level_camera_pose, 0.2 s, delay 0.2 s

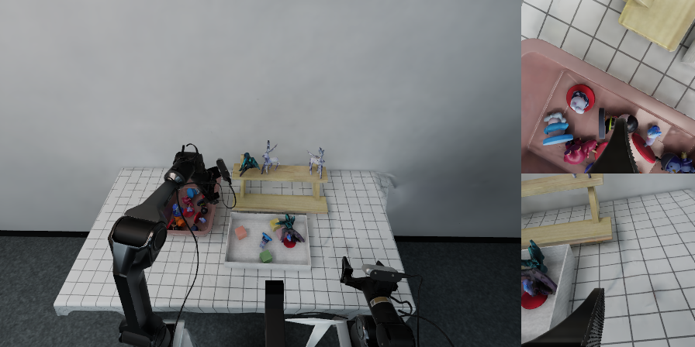R 316 734 278, 3 38 92, 99 11 -8, 100. L -170 729 533, 14 97 19, 41 12 -91, 65. Camera 882, 1 76 66, 100 -1 0
R579684319503538592599511492100 L457682383514597519541512409065

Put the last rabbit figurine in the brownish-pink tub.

L490687367523597506556491418065
